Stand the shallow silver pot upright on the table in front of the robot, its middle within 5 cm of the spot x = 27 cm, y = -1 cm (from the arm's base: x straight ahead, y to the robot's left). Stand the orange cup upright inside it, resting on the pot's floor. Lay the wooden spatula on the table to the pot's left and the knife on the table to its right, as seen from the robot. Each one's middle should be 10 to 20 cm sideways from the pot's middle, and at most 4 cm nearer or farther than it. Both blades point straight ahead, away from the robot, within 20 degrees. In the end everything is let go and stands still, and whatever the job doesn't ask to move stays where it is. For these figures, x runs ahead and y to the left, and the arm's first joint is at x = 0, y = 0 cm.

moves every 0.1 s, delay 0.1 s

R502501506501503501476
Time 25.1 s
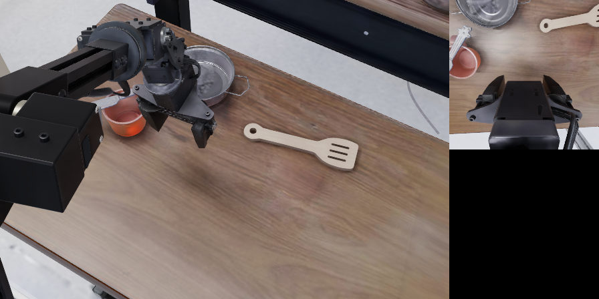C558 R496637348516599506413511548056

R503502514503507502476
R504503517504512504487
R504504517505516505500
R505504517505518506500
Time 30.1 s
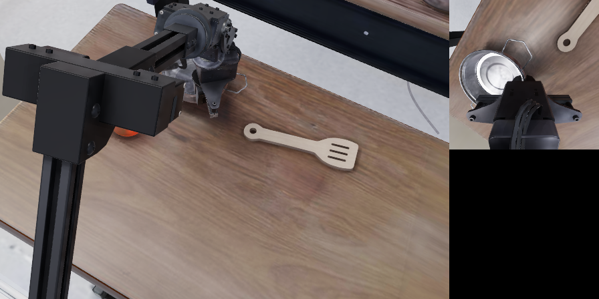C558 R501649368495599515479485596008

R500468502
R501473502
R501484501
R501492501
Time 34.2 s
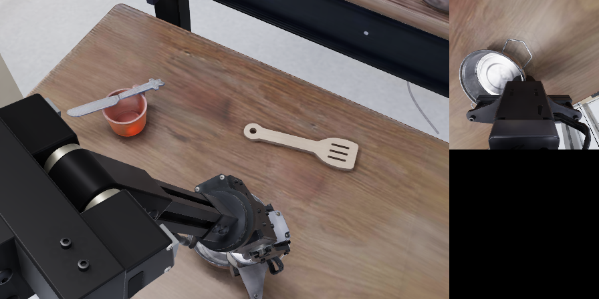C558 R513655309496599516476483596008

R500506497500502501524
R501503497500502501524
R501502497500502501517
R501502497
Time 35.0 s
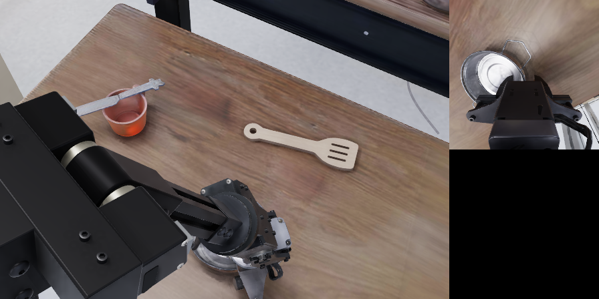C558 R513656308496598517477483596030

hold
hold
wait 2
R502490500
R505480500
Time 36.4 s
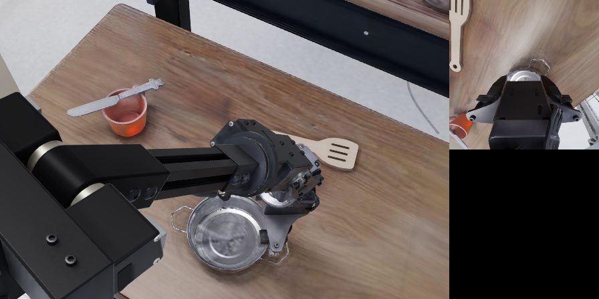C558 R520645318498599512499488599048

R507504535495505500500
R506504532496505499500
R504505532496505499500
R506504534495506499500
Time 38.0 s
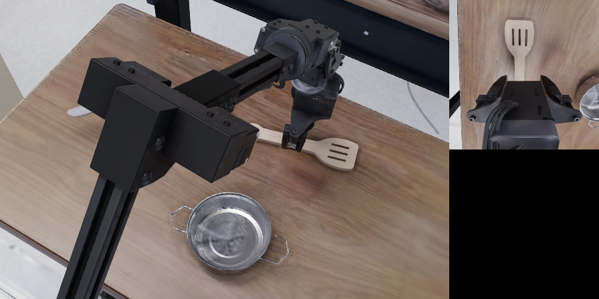C558 R529649350499600499530501595048

R499503506499500499500
R498501504
R497499503
R498499502
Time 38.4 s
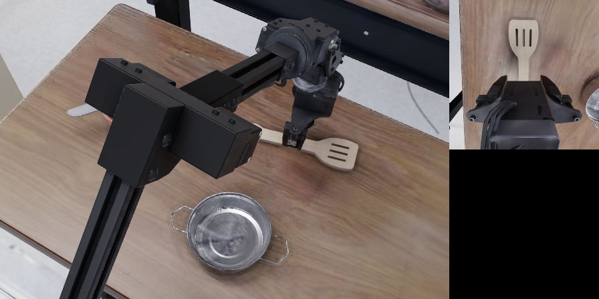C558 R530651351499600499531502595048

R498499502
R498499502
R497499502
hold
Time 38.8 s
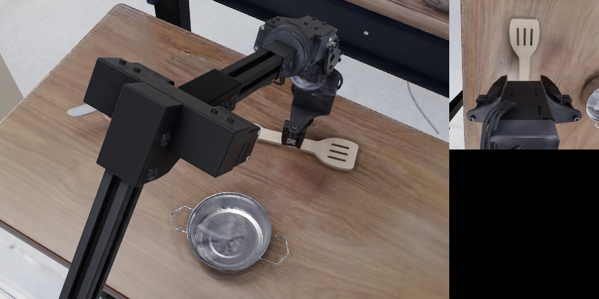C558 R529650352499600498531502595048

hold
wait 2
R499508499
R498516498
R498519498
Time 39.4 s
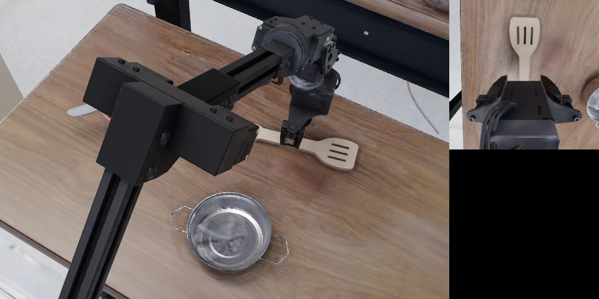C558 R529652352500600498530502595048

R499518499
R499515499
R499512499
R499508499
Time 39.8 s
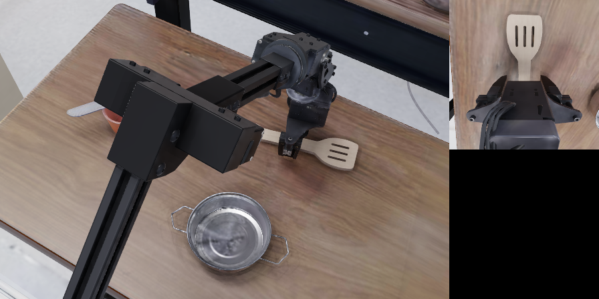C558 R529658351499600498530503595048

R499506501
R500504500500500500460
R500502500500500500460
R500501500500500500467
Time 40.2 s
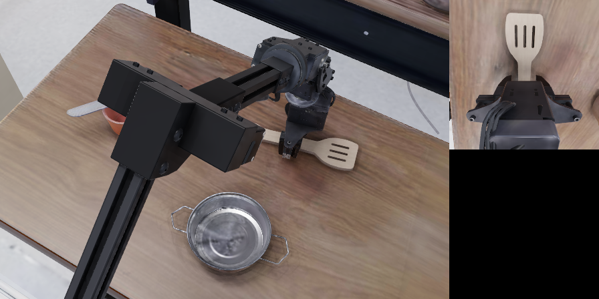C558 R529659352499600498530503595031

R500501500500500500474
R499502500500500500474
R499502500500500500474
R499495500
R499488500
R500479501
R501473501
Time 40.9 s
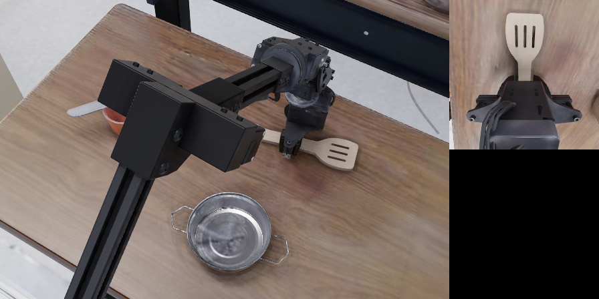C558 R529659351499600497530504595027

R501473501
R501474502
R501484502
R500493501
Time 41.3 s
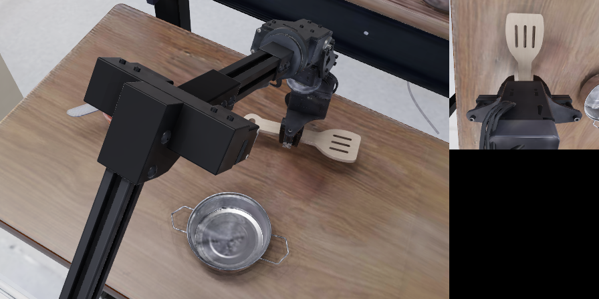C558 R528651350498600495531505595027

R500496501
R500495501
R500496501
R500496501
R501496501
R500498500
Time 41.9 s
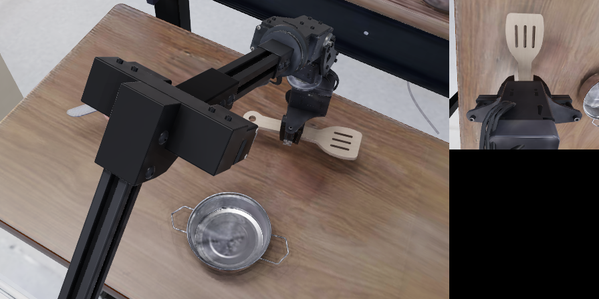C558 R528650351499600496531504595027

hold
hold
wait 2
R492500497500496500490
R483501494500492500490
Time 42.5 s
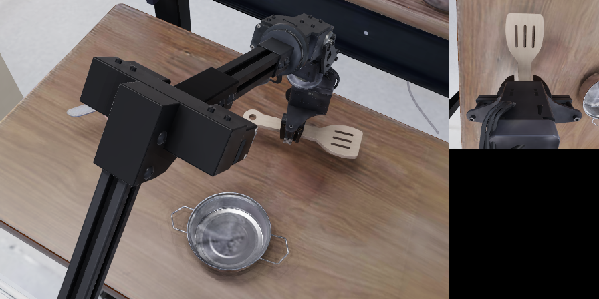C558 R528650350499600496530504595027

R477500492500487500490
R473501492500482500490
R473500491501482500490
R474500492501482500490
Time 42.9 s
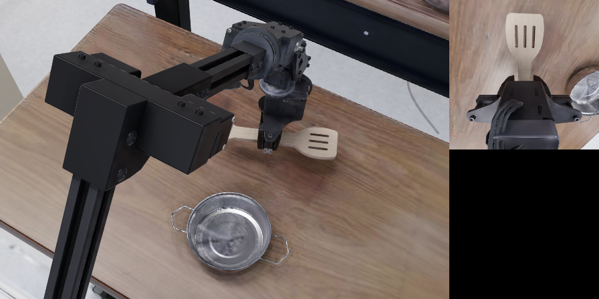C558 R519650347499600495508505600027

R473500491500481500490
R472501491500481501490
R472501491501482501490
R473501491501482500490
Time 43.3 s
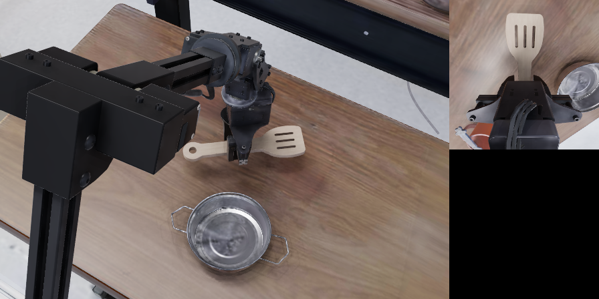C558 R510650345500600495484505599027

R473501491500482500490
R472500492501482501490
R472501491501481501490
R472501491501481501490
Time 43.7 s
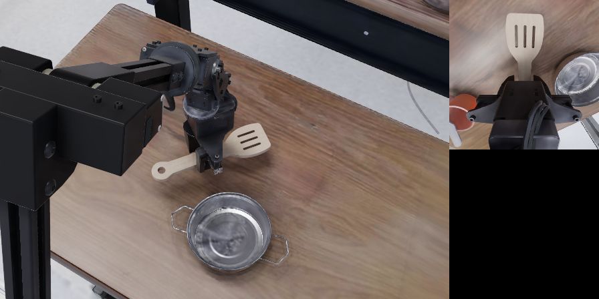C558 R499651342501600495455505589027

R472502491500482501490
R472503491500482500490
R471504491501481501490
R472506490501481501490
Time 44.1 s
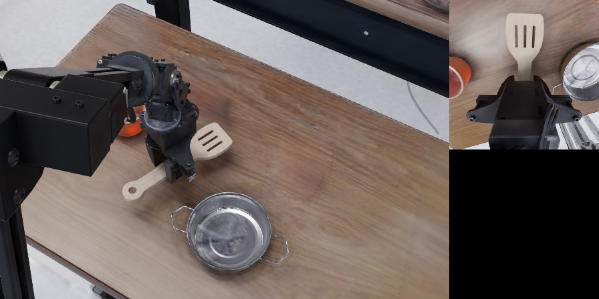C558 R490651340502600495436505576027

R482504494500490501490
R485505496500492501490
R485508495500490501490
R485508494500490501490
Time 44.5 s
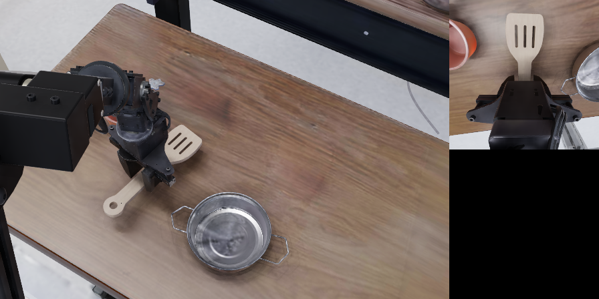C558 R483653339502600496423504563027

R489505496500494501490
R493507497500497501490
R496510499500497501490
R496510498
